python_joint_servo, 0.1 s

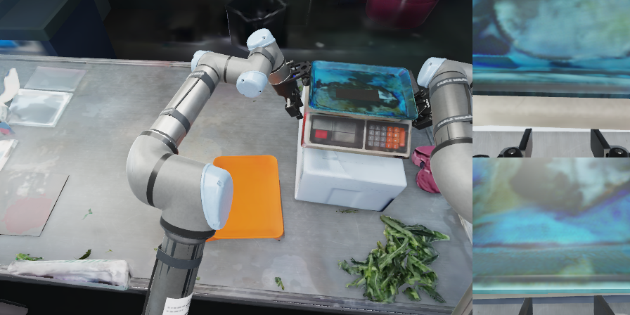R joints -111 -128 -61 -89 120 -105, 667 -560 211, 6 51 -86, 99 -14 -1, 59. L joints -109 -141 -42 -81 61 77, 715 -219 209, -7 -50 -86, -99 13 0, 58. Camera 2 -32 956, 56 4 -83, 3 -100 -3
right.servo_j([-1.936, -2.232, -1.065, -1.561, 2.088, -1.836])
right.gripper.move(0.059)
left.servo_j([-1.895, -2.456, -0.735, -1.409, 1.057, 1.337])
left.gripper.move(0.058)

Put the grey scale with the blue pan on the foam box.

right.servo_j([-1.943, -2.237, -1.040, -1.582, 2.094, -1.849])
left.servo_j([-1.888, -2.444, -0.743, -1.413, 1.048, 1.349])
left.gripper.move(0.059)
